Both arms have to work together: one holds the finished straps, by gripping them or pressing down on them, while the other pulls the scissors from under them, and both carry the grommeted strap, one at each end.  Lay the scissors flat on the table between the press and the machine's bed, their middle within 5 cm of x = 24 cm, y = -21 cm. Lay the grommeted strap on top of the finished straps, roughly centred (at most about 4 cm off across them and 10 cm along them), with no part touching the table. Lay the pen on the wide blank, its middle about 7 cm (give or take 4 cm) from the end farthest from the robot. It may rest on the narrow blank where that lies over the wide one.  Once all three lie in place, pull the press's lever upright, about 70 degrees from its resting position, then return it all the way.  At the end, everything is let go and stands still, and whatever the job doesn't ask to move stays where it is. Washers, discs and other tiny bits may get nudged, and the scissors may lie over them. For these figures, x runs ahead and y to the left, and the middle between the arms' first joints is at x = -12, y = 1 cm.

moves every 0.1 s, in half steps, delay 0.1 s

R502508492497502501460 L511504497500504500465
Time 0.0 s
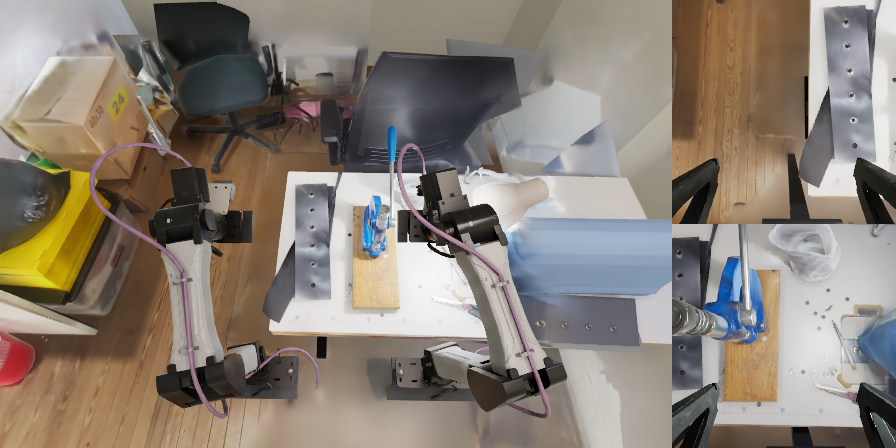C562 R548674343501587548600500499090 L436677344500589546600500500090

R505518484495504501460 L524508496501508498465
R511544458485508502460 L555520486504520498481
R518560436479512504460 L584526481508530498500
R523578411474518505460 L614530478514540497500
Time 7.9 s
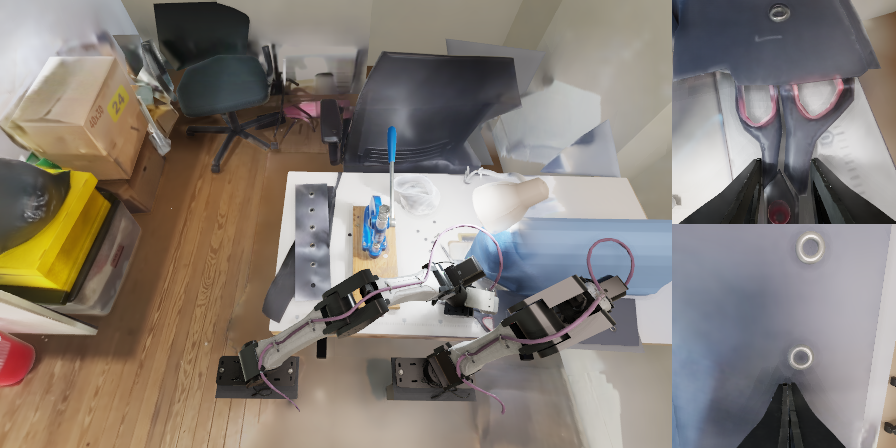C562 R652746306527596501499501400000 L593747314561577483472500404032

R487512494496500507500 L420446505500506507490
R487512494496500507500 L436418506500506504490
R488504493496502507500 L455386508499506502490
R488496493496502507500 L467358508
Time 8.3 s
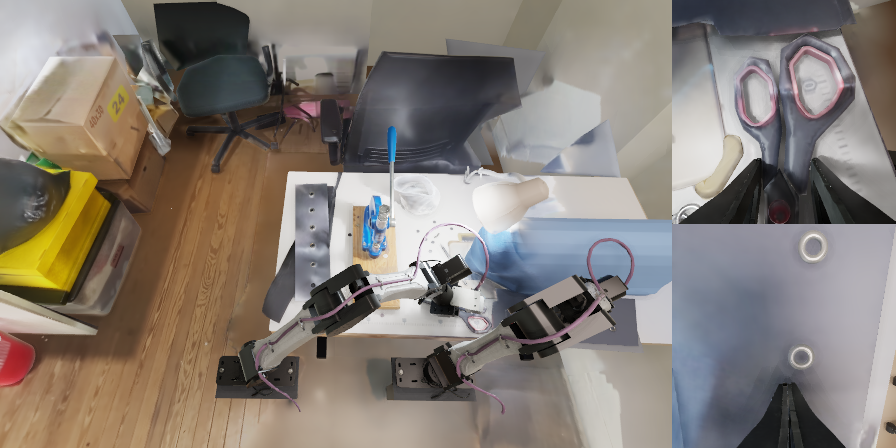C562 R652746307527596502500502400000 L583746314557580482472498404032

R490472494 L460348527501488494490
R491450495 L466340545506472483490
R491422495 L457354563511452478490
R503392499 L449376577512438477490
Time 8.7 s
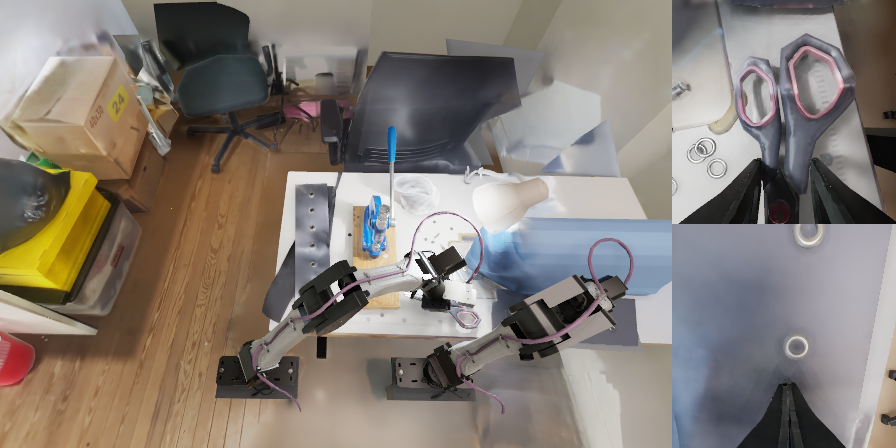C562 R649746306521598500500500400000 L573738316550585484480493402032

R500364504502496489500 L460400586513428475490
R489348507505492484500 L476412590514424473490
R444358504505480484500 L495410593517422473490
R411376505504470489500 L506404595519420469490
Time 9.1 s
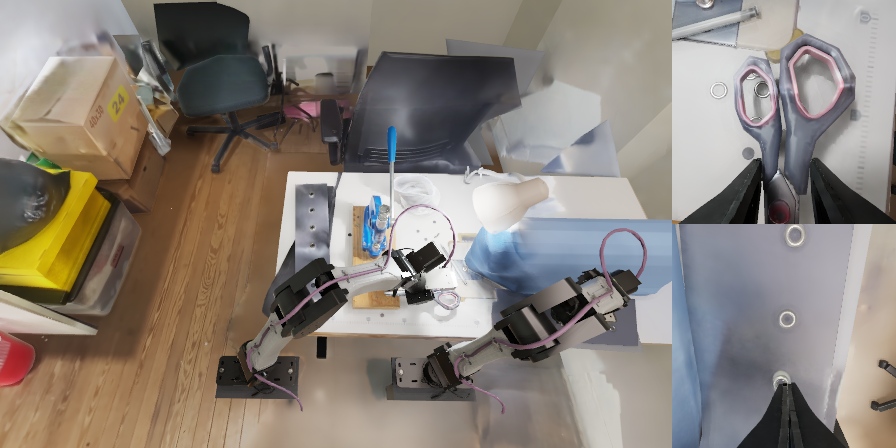C562 R646733305520598499501499400000 L561737325548588503514495401032

R379402511503456490500 L512400596521420469490
R366424513503448495500 L512400596521418469490
R376444516503444495500 L515402595520418470490
R394452518505444496500 L515406595521418473490
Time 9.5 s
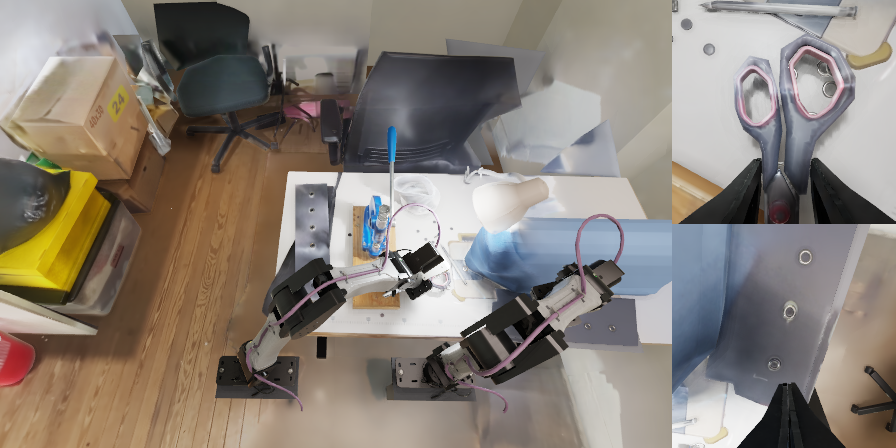C562 R627721305521598504523499403000 L557738334541588524549500413032

R427460517506456494500 L520410598521418473490
R452466513506468494500 L518426597519416476490
R478470510505482491500 L509446597516416482490
R490474508505490491500 L502458597514416485490
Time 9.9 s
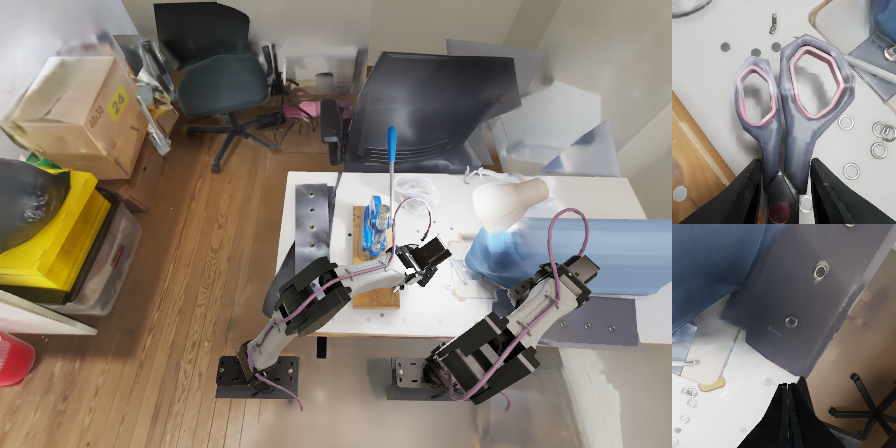C562 R615719307518598508543499410000 L558735346531584544579503439032

R499474509506494490500 L500470600514420485490
R502472508508496491500 L496478603515424486490
R504472509508498491500 L493492582514442488490
R504472509508498491500 L491500558514460488490
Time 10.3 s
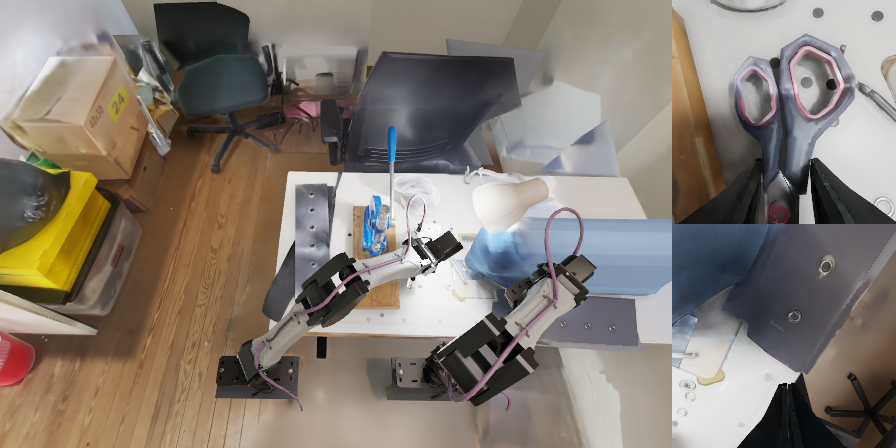C562 R614719307518598508545499411000 L559741358513583554595504470032

R505474508508498491500 L495498535512476488490
R505480508505498491500 L507490527513486487490
R506486506503500495500 L506494525512490488490
R506492506 L504500521510494492490
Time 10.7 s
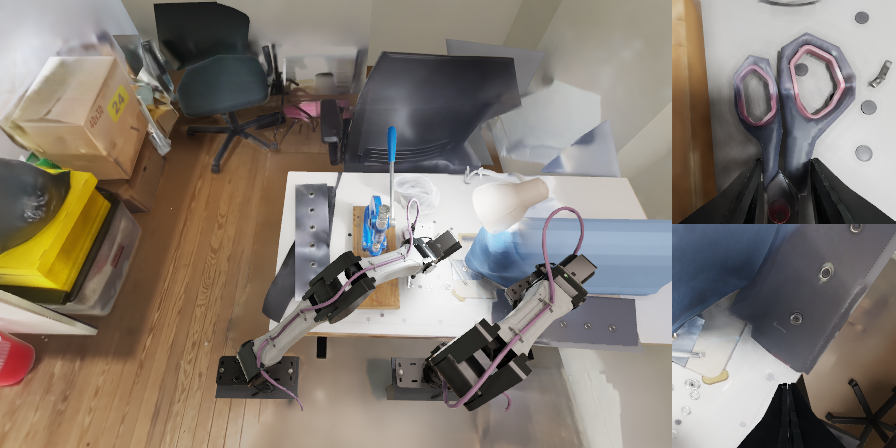C562 R614716307521597511546500411000 L557746362507582557598503482032

R508494502 L501502517509496494490
R508494502 L501504514505496496490
R506496501 L500504512
L498502511
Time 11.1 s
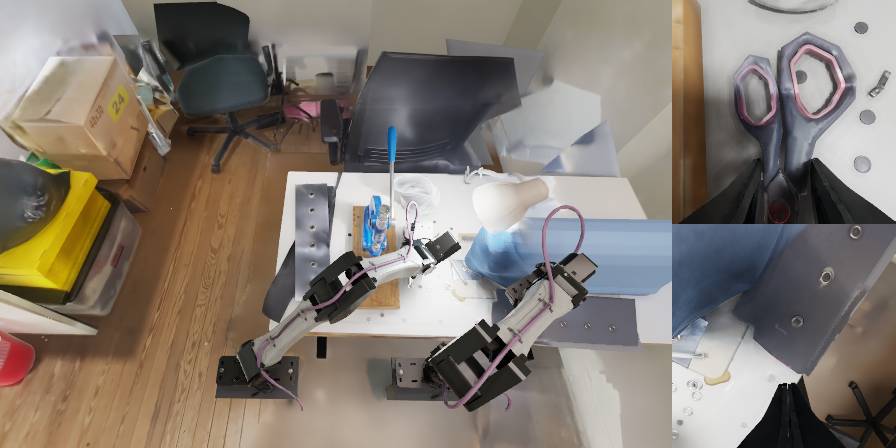C562 R614715308522597511546500411000 L558746363508580559599501484032

L497500510
L497500510
L497500510
L497500510
L498500508
L498500508
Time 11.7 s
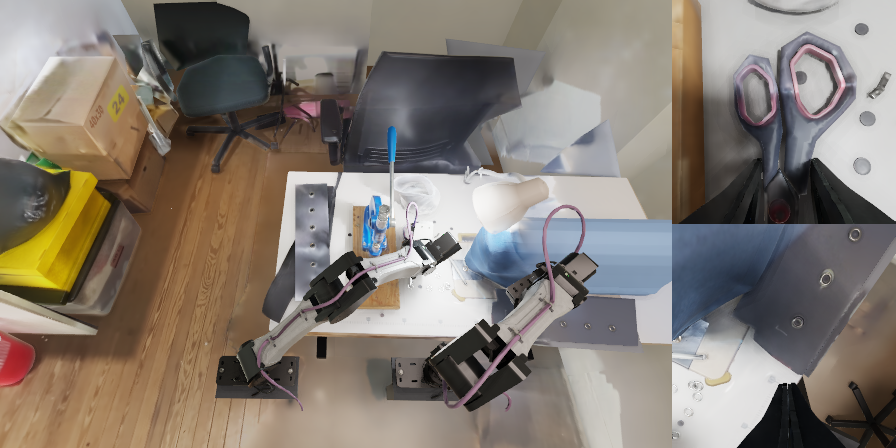C562 R614715308522597512546500411000 L558747363508580560599501485032

L496500507
L496500507
L497500505
L496500502
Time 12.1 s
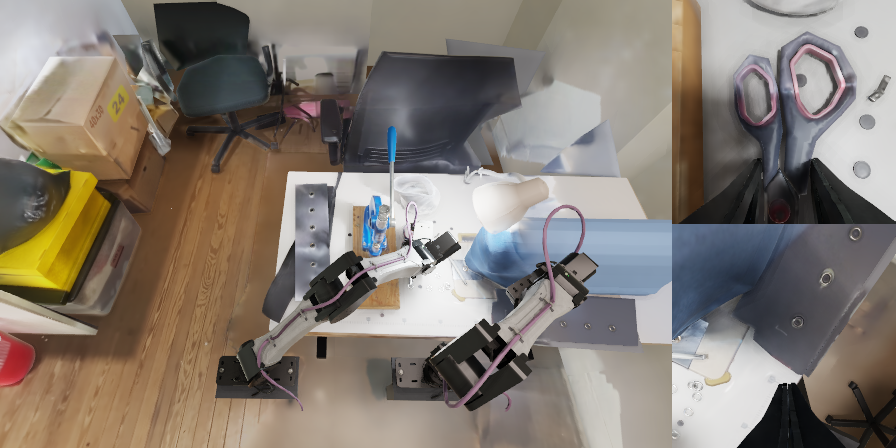C562 R614715308522597511546500411000 L558747364509580560599500485032

L496500502
L496500502
hold
hold
hold
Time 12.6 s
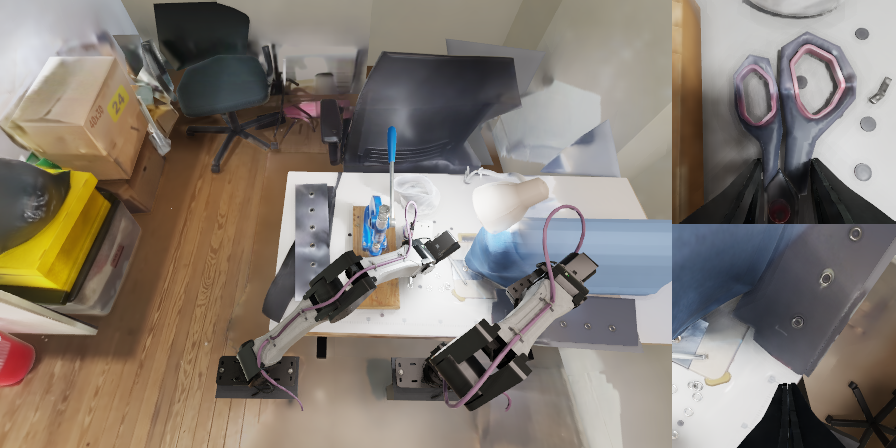C562 R614715308522597511546500411000 L558747364509580560599500485032

R500500500500500500540 L498500499502500501519
R500500500500500500540 L498498499502500501519
R500500500500500500540 L497500498502500501517
R500500500500500500521 L502498492
R500500500500500500514 L504498489
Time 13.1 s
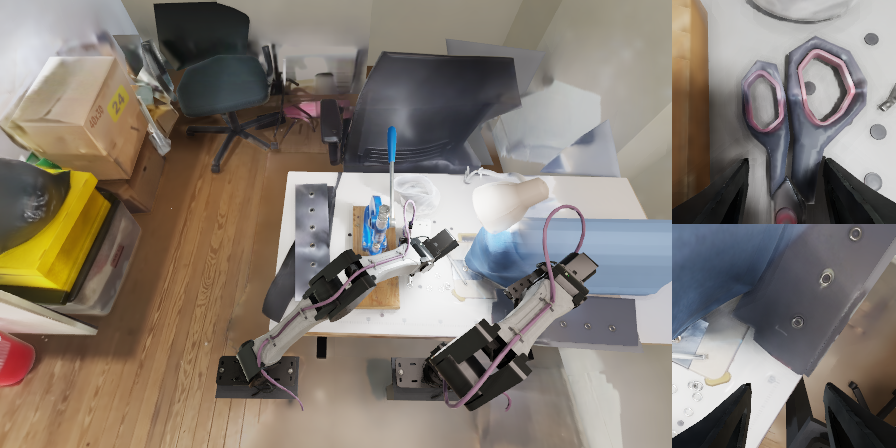C562 R614715308522597511546500411052 L557747365508579560599501486049

L504498489
L504498489
L504498489
L504498489
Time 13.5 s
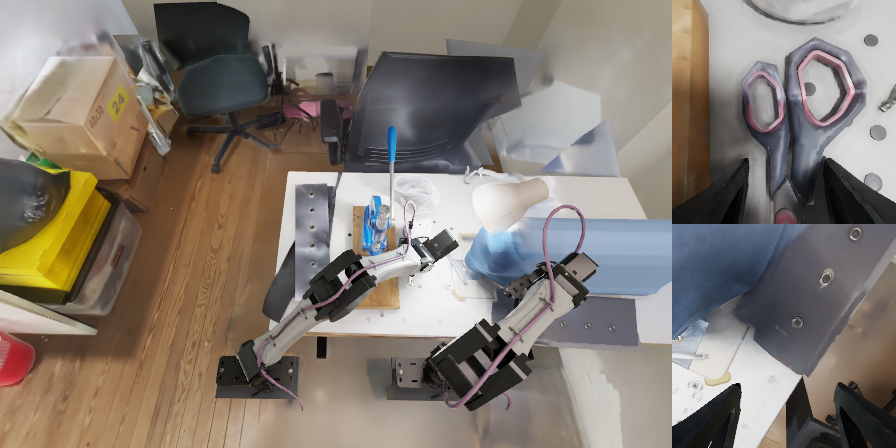C562 R614715308522597511546500411060 L557747366508579561599501486049

L504482489
L503466490
L503432490
L504398489
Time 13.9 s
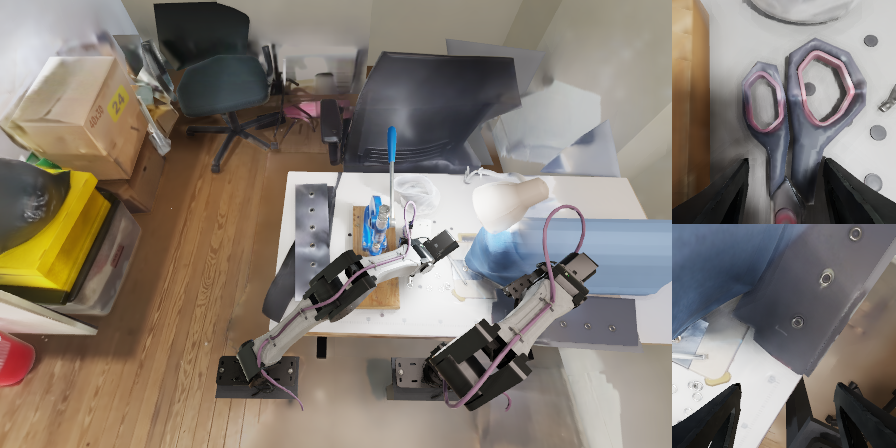C562 R614715308522597511546500411060 L557747365507579561599501486049

L504372455498512496500
L508348428501520491500
L507336395505528484500
L513342370508534479500
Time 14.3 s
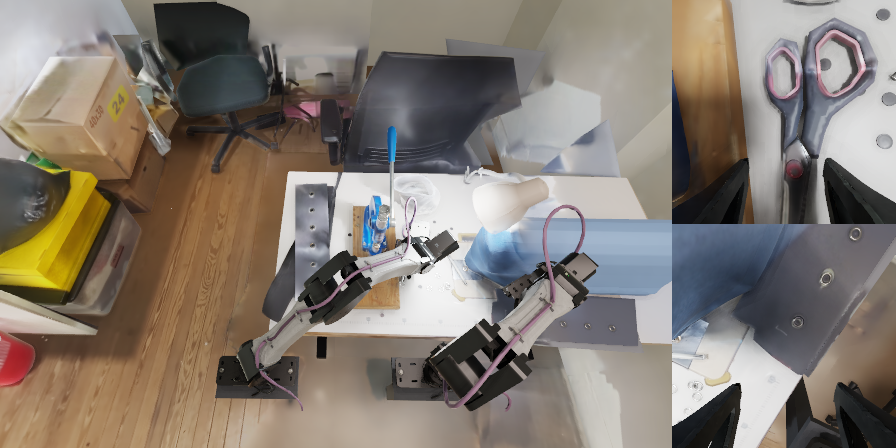C562 R614715308522597511546500411060 L552740358503583556598509482049

R487498502500494500500 L481366376505534480500
R477496503501488498500 L454384395505532480500
R443488505503472499500 L420398440503522479500
R411482507504458498500 L401402475503514476500
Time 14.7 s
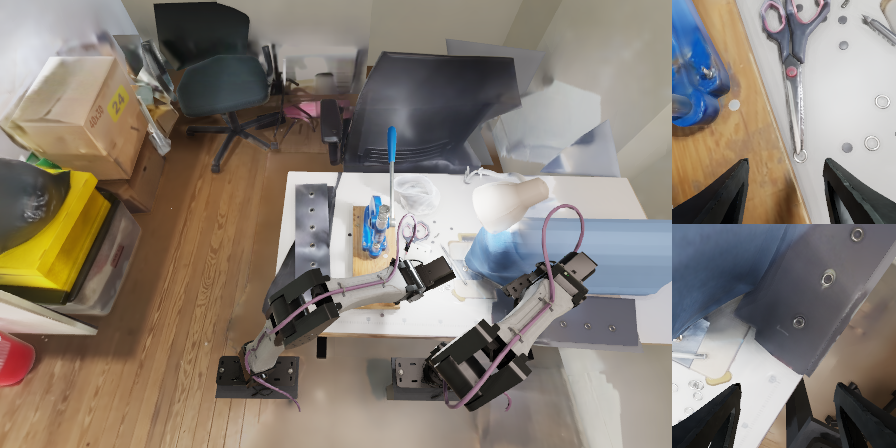C562 R614714309522597512548500412060 L542728335511584553593510464049

R373482505503440499500 L394408497503510476500
R354486503499432502500 L390416508503508476500
R344488499498426503500 L388424514502508478500
R343490496496426502500 L387432516502508480500
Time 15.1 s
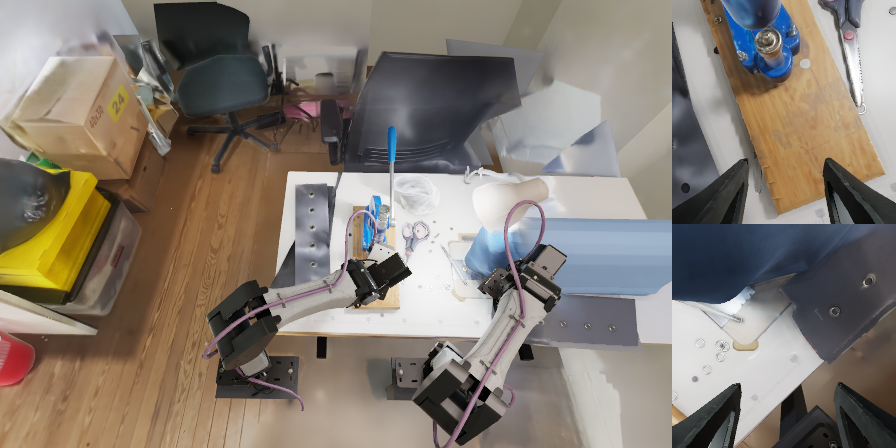C562 R597708313522595524572501430060 L518721332513586549592508462049

R343490494497434510500 L392442540503508483500
R344488492496442514500 L395456558506506487500
R350480496496464530500 L420472594509504489500
R354466503499482541500 L447484620512504491500
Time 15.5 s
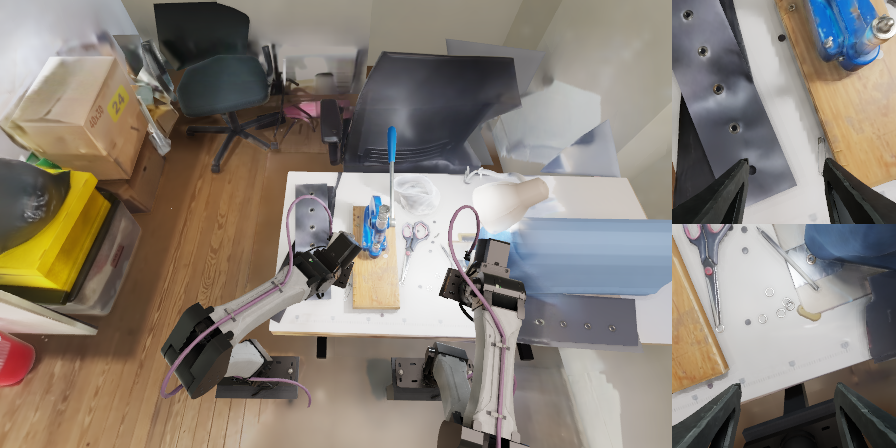C562 R571704315507594532594505467060 L494719339513588547594505466049

R366456510499504556500 L483488648519504488500
R370458515497518566500 L508488668524502487500
R382460513493528573500 L525474688534500483500
R389458517494534576500 L528462701539496482500
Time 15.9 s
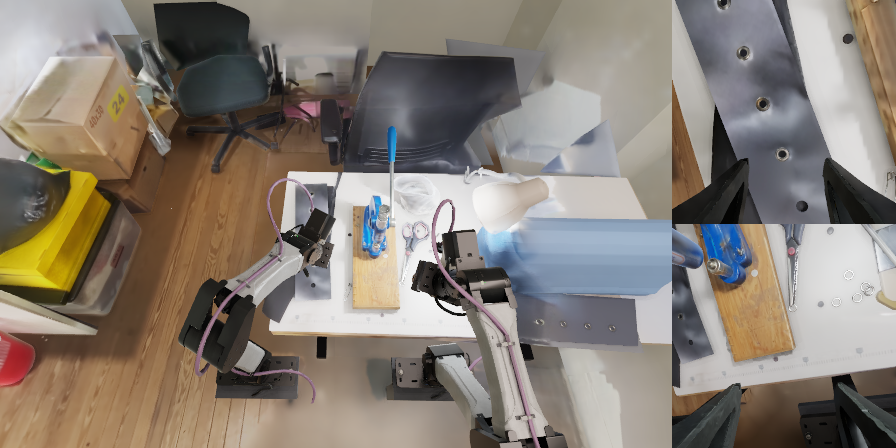C562 R550697318482592533592528471060 L483729355506591542595507470049

R391454523496534577500 L523460706541492483500
R390450527497534578500 L518462707539490486500
R391446530499532579500 L515462691538492488500
R393446531499532579500 L513460676535492488500
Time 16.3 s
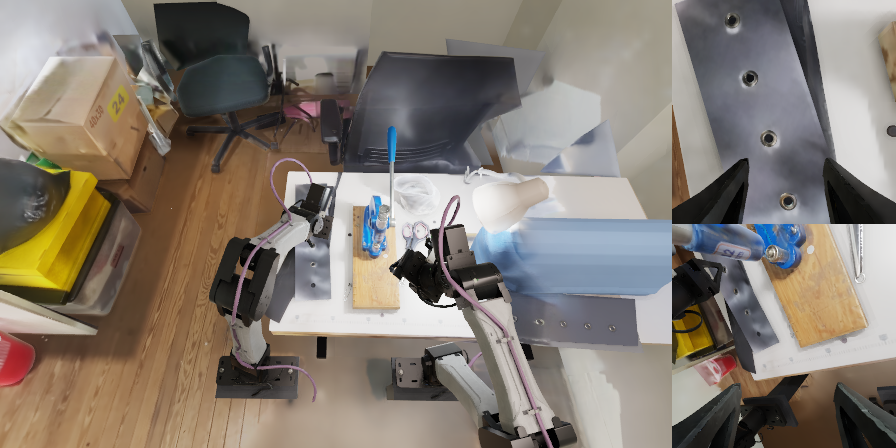C562 R534692321456583535571556456060 L483735381505588547597508476049

R394450529496532580500 L512450638532494489500
R394448532496532580500 L513444610531494491500
R402446534499532574500 L516438578528498492500
R412444538502532571500 L517434561527498490500
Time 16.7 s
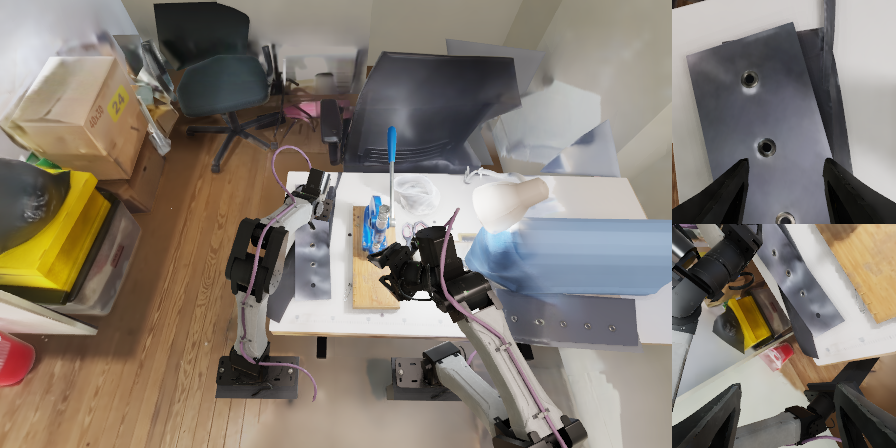C562 R518687323436565540541574446060 L482738395504586551598508479049

R436450536504526556500 L515434553526498492500
R457456532506524544500 L513434552526498492500
R479464527508518528500 L513434552526498492500
R489476519507512519500 L513434552526498492500
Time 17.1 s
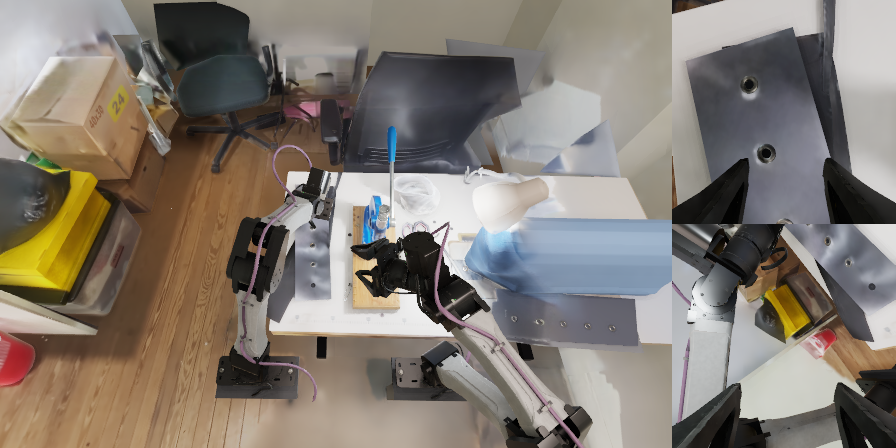C562 R508682326426549546516579441060 L482738396504586552598508479049

R497484512508508510500 L512440547523498493500
R499492509508504507500 L507458530515498495500
R500498504507502504500 L502476513509498496500
R500498504508502502500 L500486504
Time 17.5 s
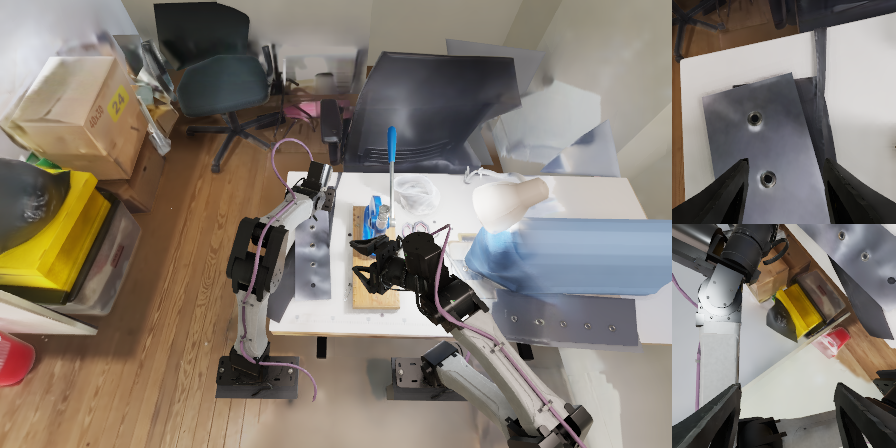C562 R507680327425545549510580441060 L484732402506580559598507480049

R501498503506500501500 L498492499
R499496502 L498494496
L499494495
L499494495
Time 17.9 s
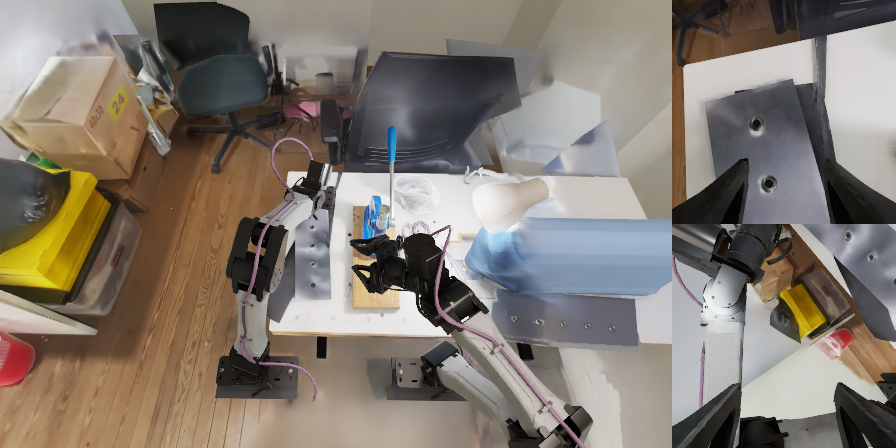C562 R507679328425543551508582443060 L484731403506579560598507481049

L499496495
L499498495
L499504495
L499506497
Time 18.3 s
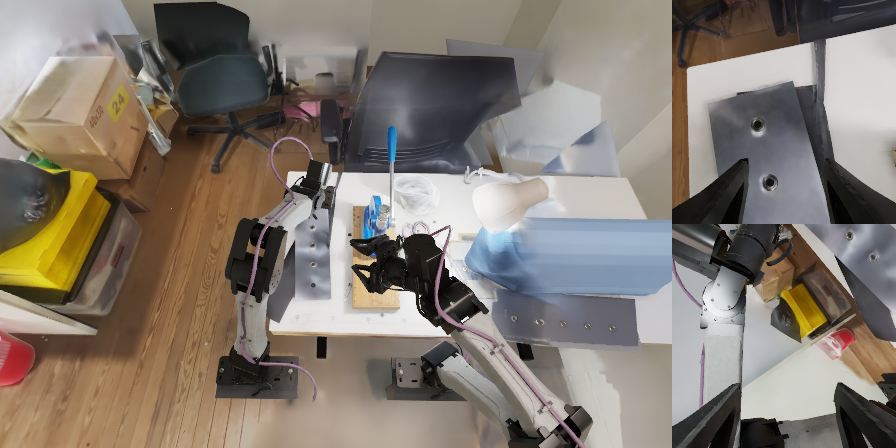C562 R507679328425543551508582443060 L484730403506579561598507481049

L499506497
hold
hold
L502506508499498502500
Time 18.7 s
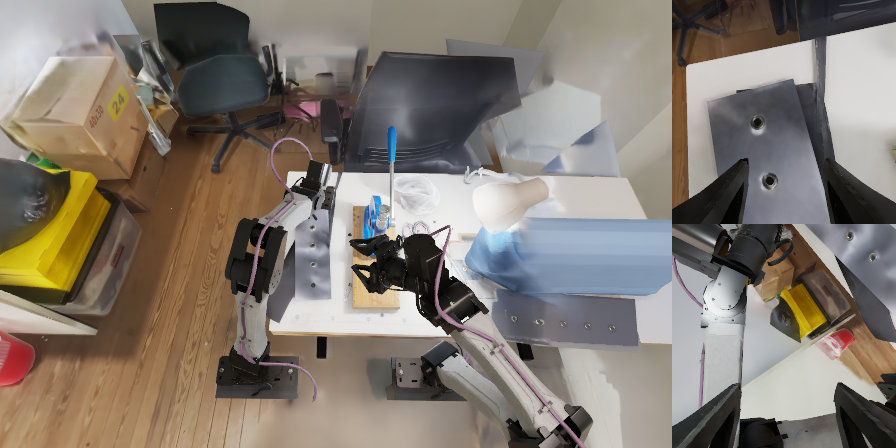C562 R507679328425543551509582444060 L484730403506579561598507481049

L503508518500494504500
L506516541504484509500
L511524563506476513500
L514544574504468516500
L516558570499466521500
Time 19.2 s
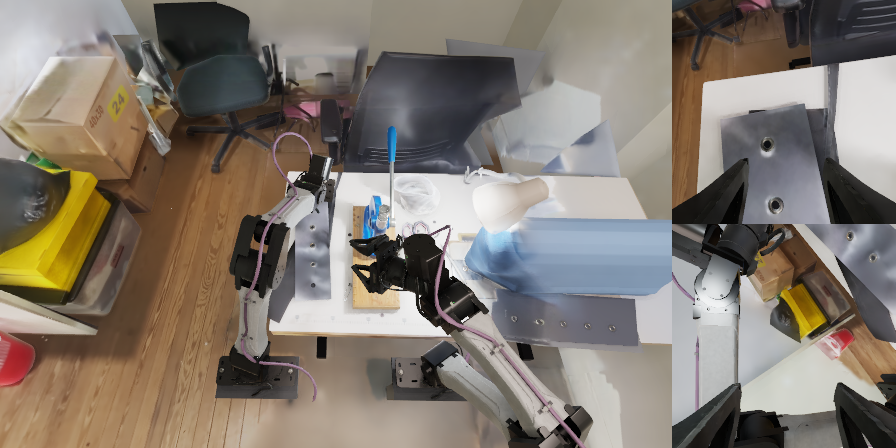C562 R507679328425543551509582444060 L484728411499576565599510490049

L512564558498466520500
L504564547498468520500
L495566523495476516500
L492566505494484513500
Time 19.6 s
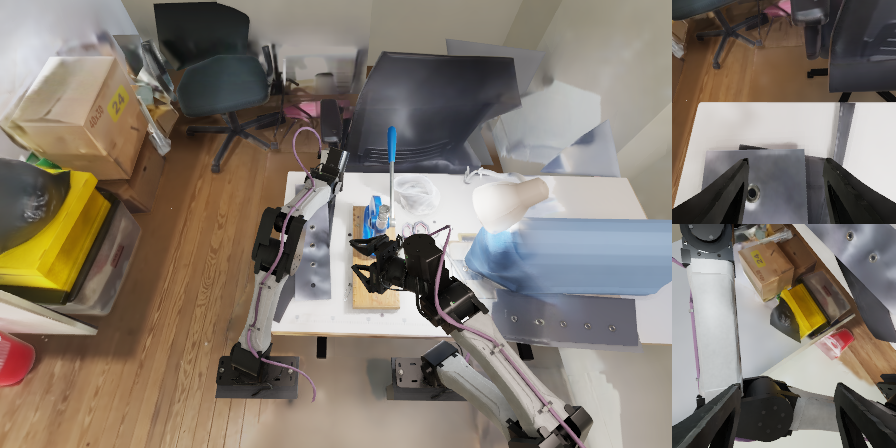C562 R507679328425543551509582444060 L487734422485573567599516505049

L492564493491492511500
L500562493493496508500
L502560492493498508500
L504558493494500506500
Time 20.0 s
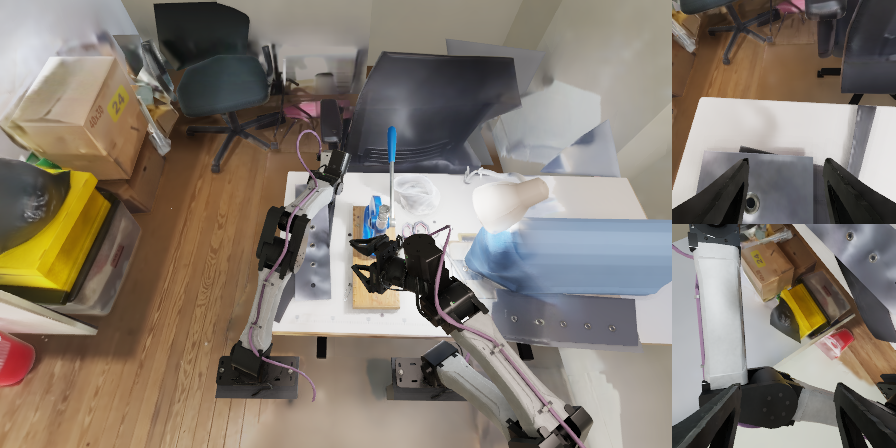C562 R507679328425543551509582444060 L485738423479572566598518510049

L504552493494500506500
L505550491492500505500
L505548491492500505500
L505548491492500505500
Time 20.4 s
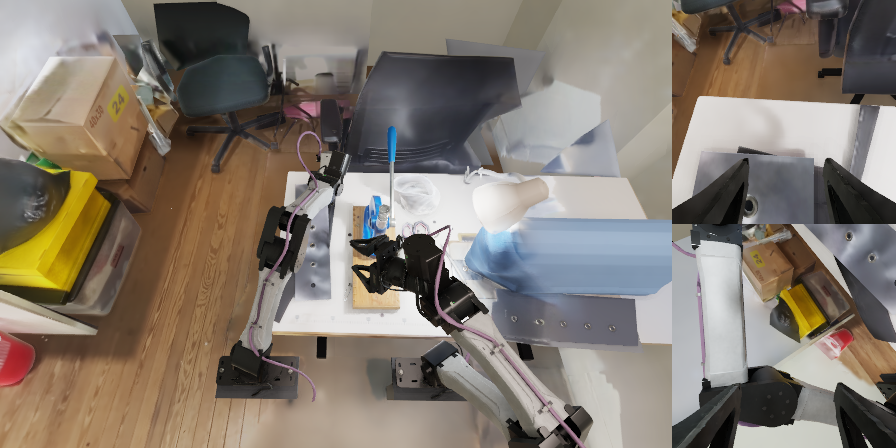C562 R507680328425543550509582443060 L485739423479572566598518511049

L505548491492500505500
L505540491494500506500
L505522496
hold
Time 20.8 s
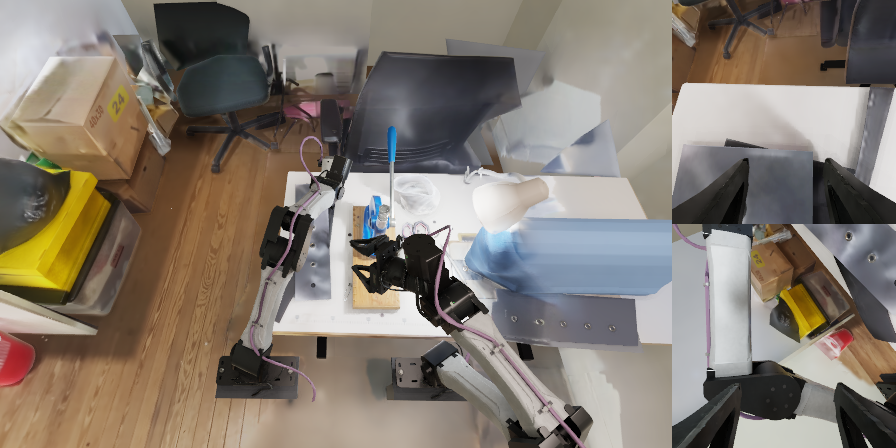C562 R507680328425543550509582443060 L485745422477574564597521510049

L502496501
L501496503
L501496503
hold
L501496503
L502496501
L502496501
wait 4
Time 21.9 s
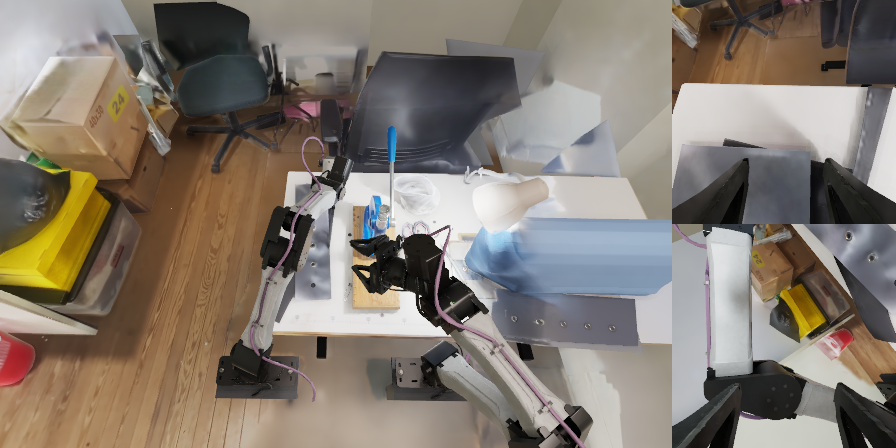C562 R507680328425543550509582443060 L486745422477573564597521511049

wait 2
L491500499
L484500500
L468500499498494499500
L454500498498490499500
L437500497498480499500
L421500495498472499500
L417498490499468502500
L418498485497466501500
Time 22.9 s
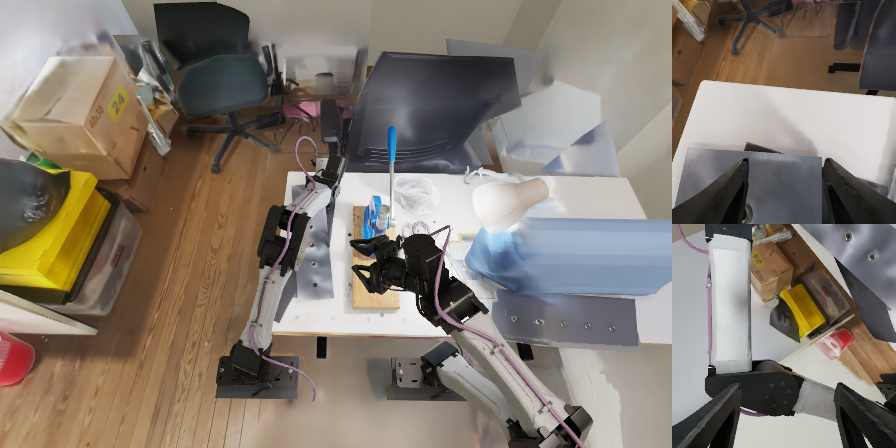C562 R507680328425543550509582443060 L479745423473573562596520519049

L420498482496466502500
L421496480497466501500
L433494483498472503500
L442494484498476503500
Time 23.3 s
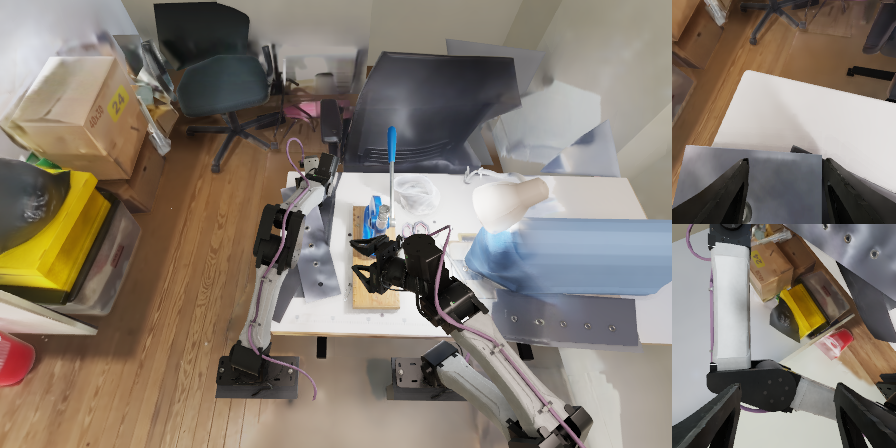C562 R507680328425543550509582443060 L470745422464573558592520533049

L457494486495484504500
L468494488496490502500
L477476491496494502500
L484458492496496502500
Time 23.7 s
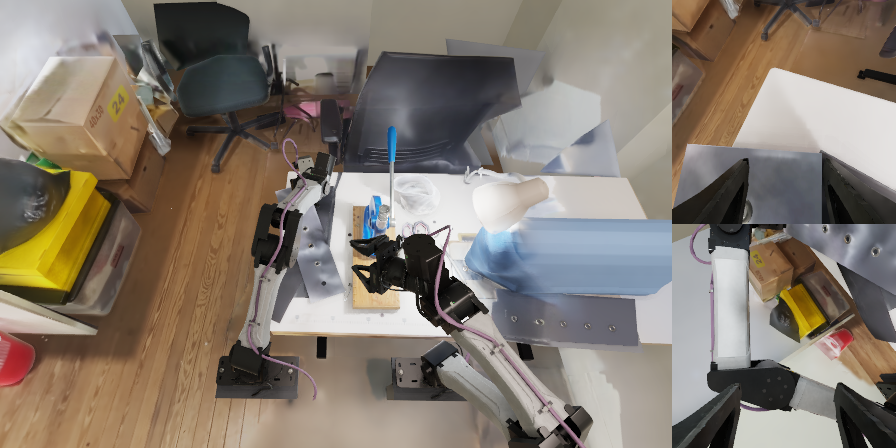C562 R507680328425543550509582443060 L466745421460573555590520539049

L489424496
L494392499
L483384497509512512500
L474390489513528524500
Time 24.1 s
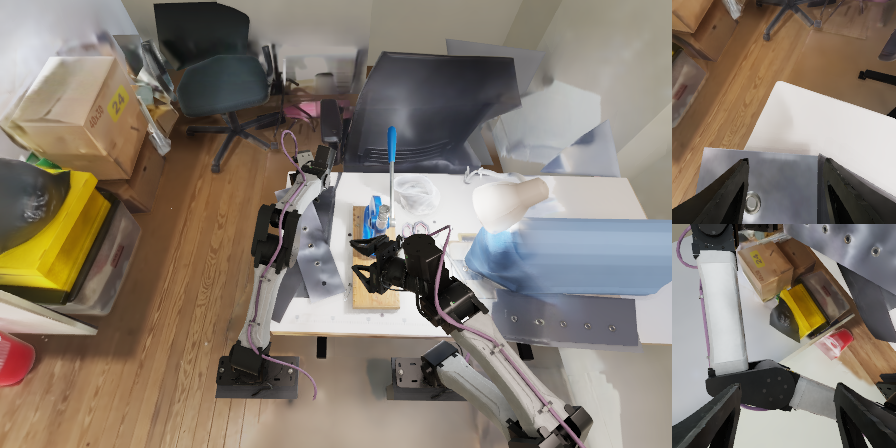C562 R507680328425543550509582443060 L466738422459573555590521539049

L460418481520546540500
L455430496530560546500
L452438513540568550500
L453434528547574550500
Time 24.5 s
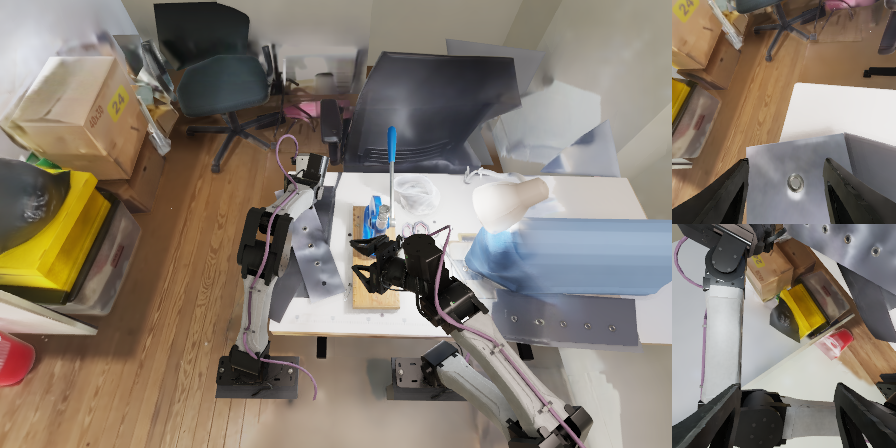C562 R507680328425543550509582443060 L461733415461566564591535520049

L465422535553578548500
L475410534555584547500
L483402532557586549500
L487400525558588551500
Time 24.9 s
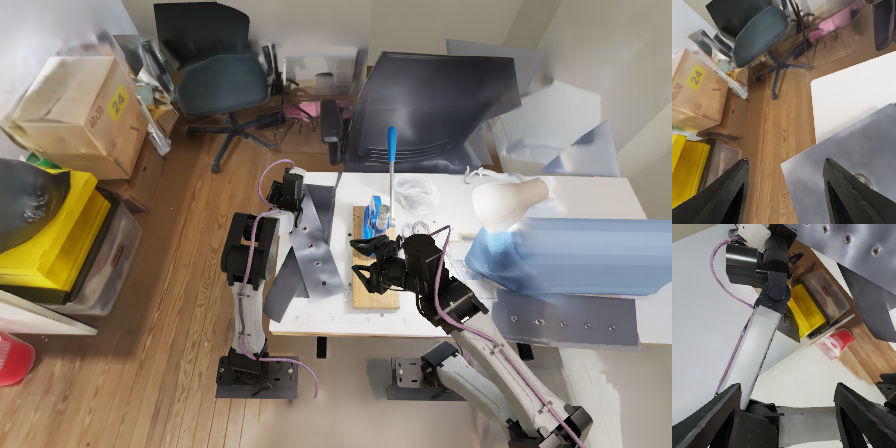C562 R507680328425543550509582443060 L451736414473550582584553495049

L492404516560590552500
L496412507559590554500
L504430498555592556500
L509454485551592559500
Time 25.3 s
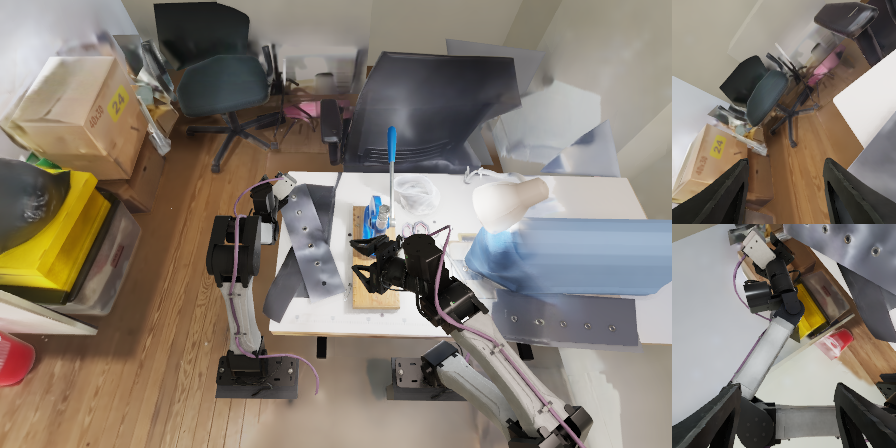C562 R507680328425543550509582443060 L444728417497529596566572480049

L515482472545592560500
L520494463544592559500
L521498457544594559500
L523494458544594559500
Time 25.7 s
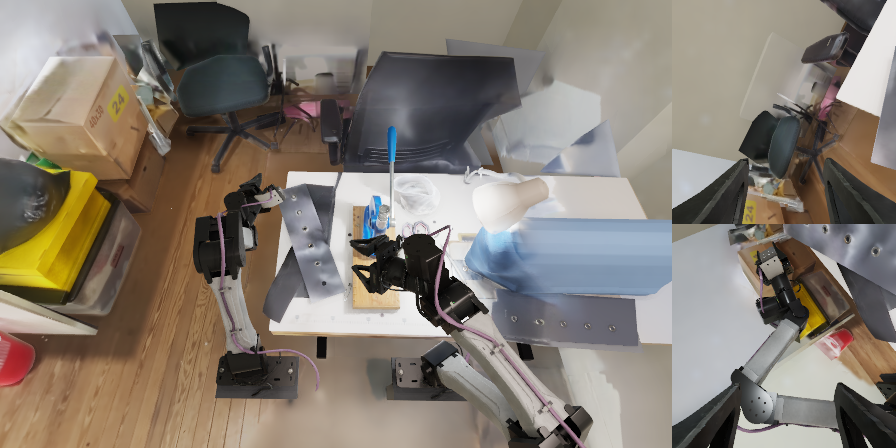C562 R507680328425543550509582443060 L440729415527516595537589474049

L523488458544588555500
L522494455539582552500
L525506454527566540500
L523516458518554527500
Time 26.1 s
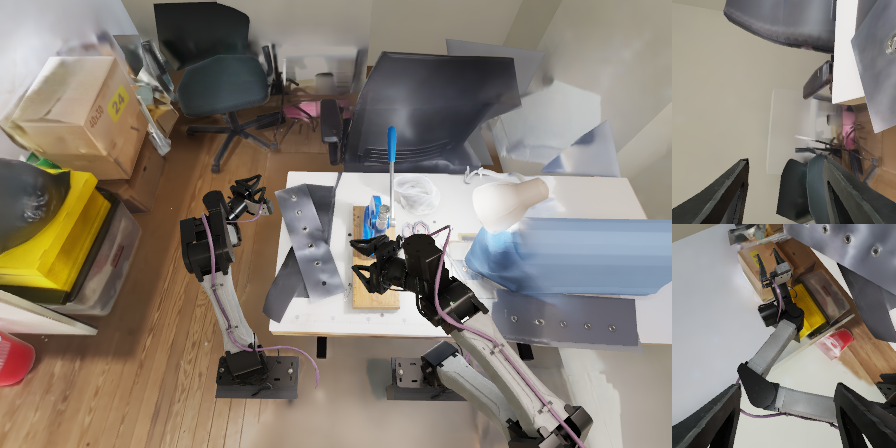C562 R507680328425543550509582443060 L438727413556510582505599485049

L523518462510538515500
L519516469503526507500
L513512475501518503500
L508508479499512502500
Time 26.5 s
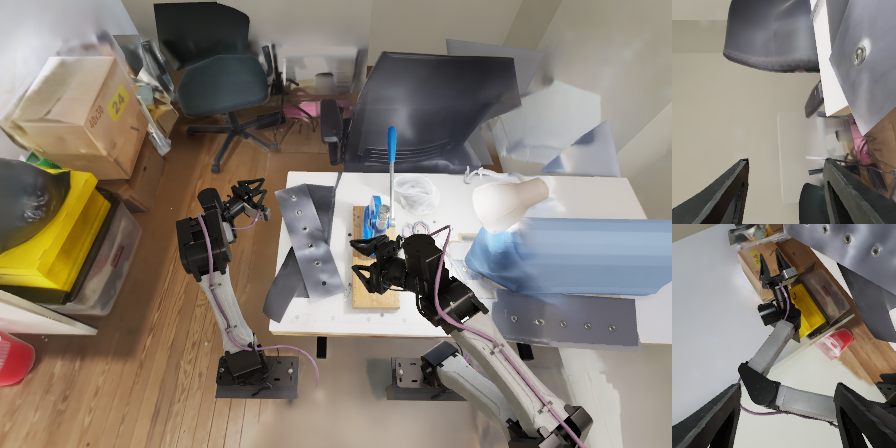C562 R507680328425543550509582443060 L440728410566511574494599491049

L504506481500510500500
L504504481498510499500
L502504485498508499500
L503504488
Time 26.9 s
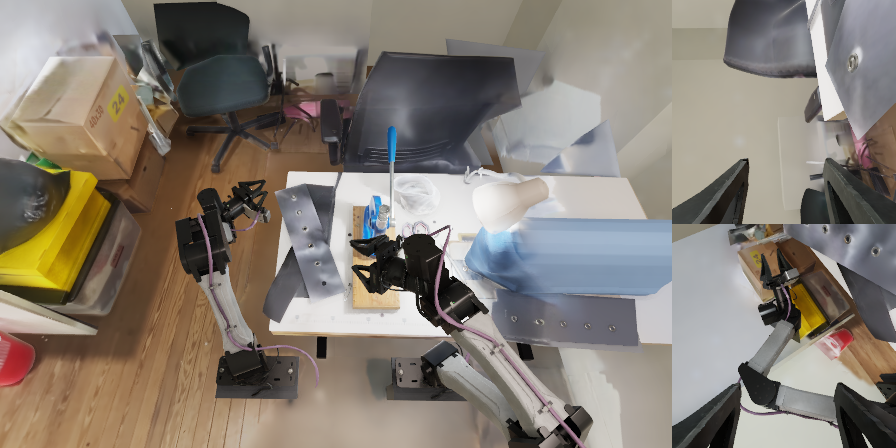C562 R507680328425543550509582443060 L441729409569511572493599491049

L502502492
L503500495
hold
hold
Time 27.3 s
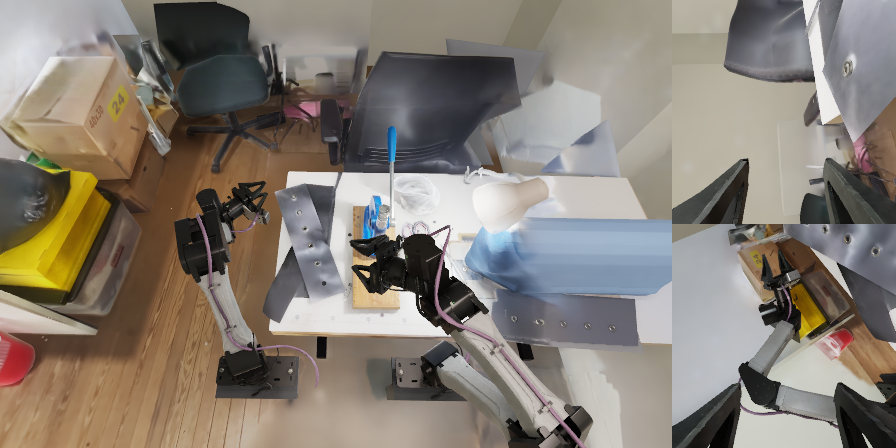C562 R507680328425543550509582443060 L441729408570511570493599491049

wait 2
L499496502
L499496502
L499504502503500499500
L497514501504502498500
L496536500508506495500
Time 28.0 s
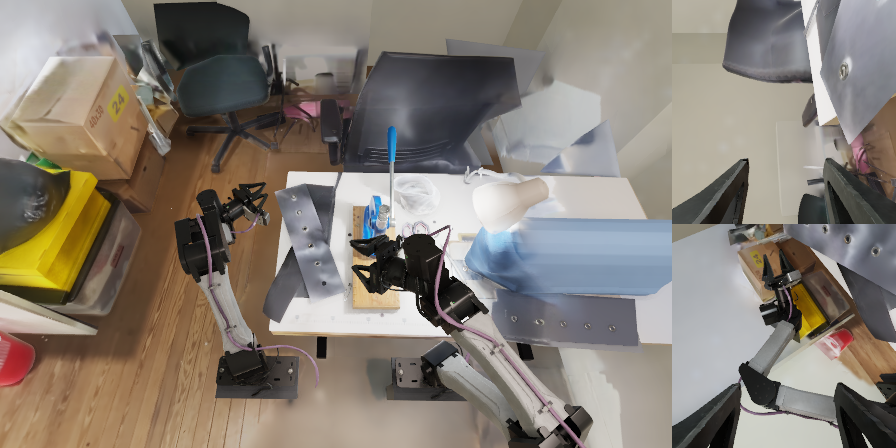C562 R507680328425543550509582443060 L441730408570511570493599491049

L495562497508510491500
L495580497509512489500
L497576498513514487500
L513544510515518490500
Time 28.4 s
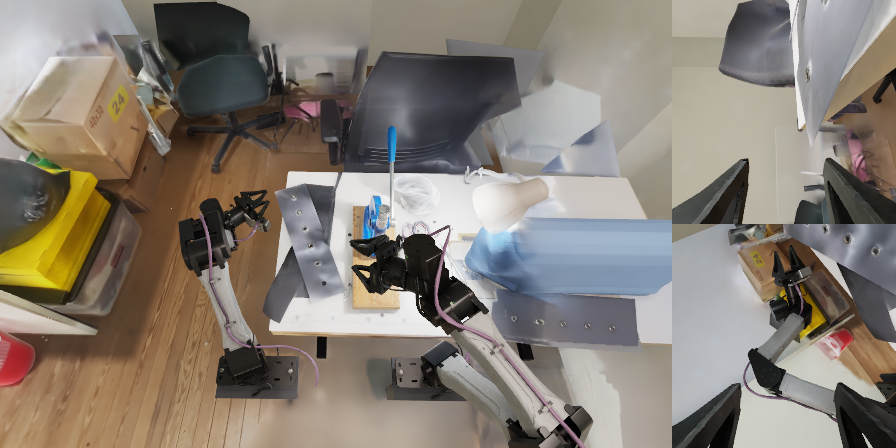C562 R507680328425543550509582443060 L441741407573508568497600492049

L526520518516520493500
L538498523513518498500
L543492526510518499500
L551502524504518498500
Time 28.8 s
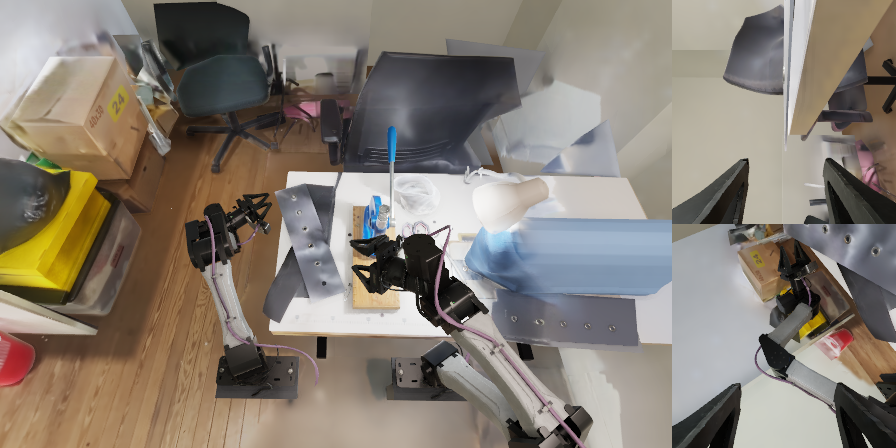C562 R507680328425543550509582443060 L442745409578502562500600498049

L549512523499516497500
L537520516495512497500
L528520512493508496500
L516518508493504496500
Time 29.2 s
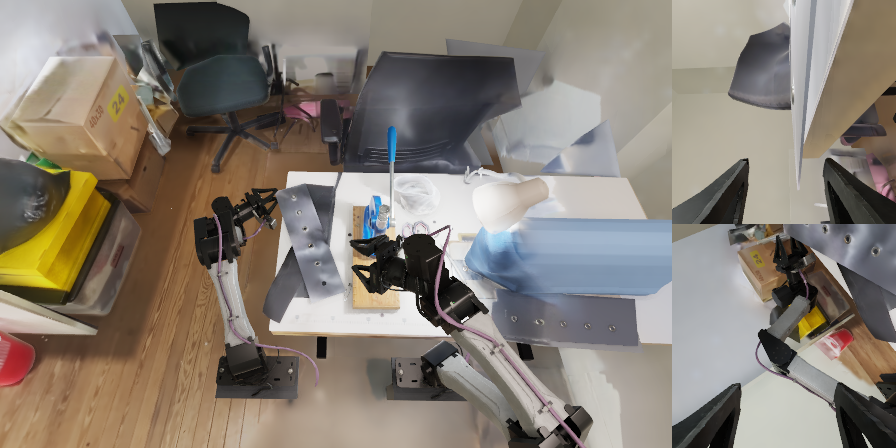C562 R507680328425543550509582443060 L449744412583500556499600501049

L511518504493502496500
L508518502492502498500
L508518502494502499500
L508518502495502497500
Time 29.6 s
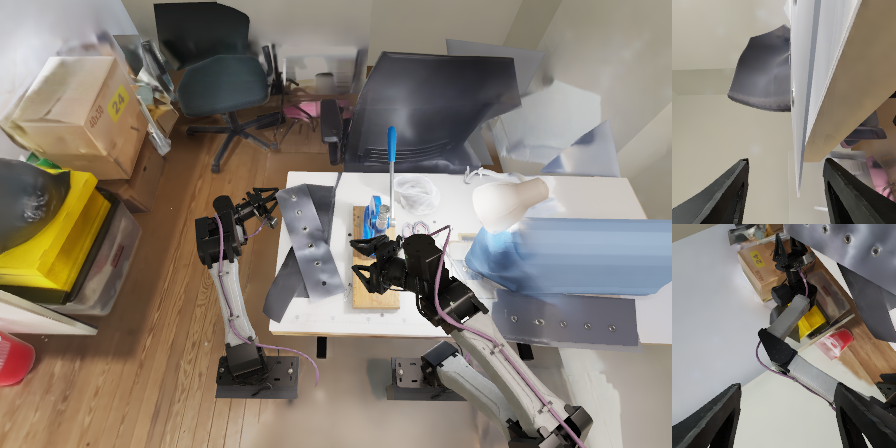C562 R507680328425543550509582443060 L449745413583500555500600500049

L508516502
L508514502
L506508501
hold
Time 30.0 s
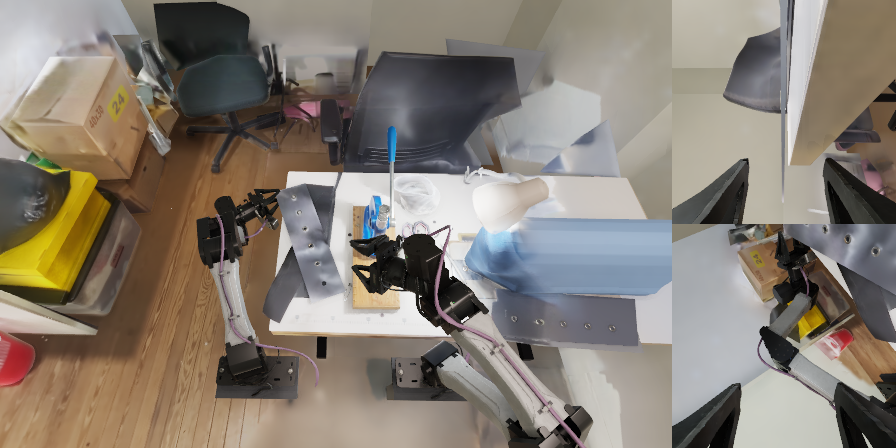C562 R507680328425543550509582443060 L450747413584501555501600498049

L498494503
L497496501
hold
hold
